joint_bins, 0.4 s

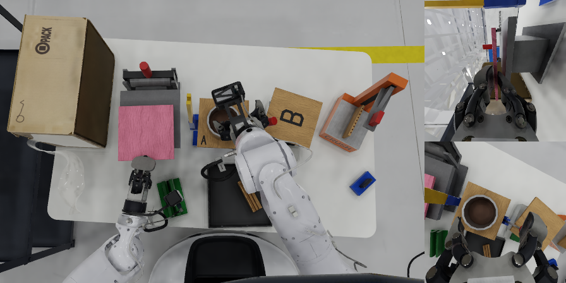R joints -50 -95 61 -93 -95 10 70, 498 -28 198, 62 14 -77, 31 -95 7, 114. L joints 66 -47 -32 -84 157 39 -39, 401 216 135, 98 -20 -1, -1 1 -100, 6. Camera 300 40 983, 17 0 -99, -3 -100 0

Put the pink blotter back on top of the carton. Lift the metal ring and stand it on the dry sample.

132 121 129 139 133 128 130 255 128 128 128 128 128 128 128 2
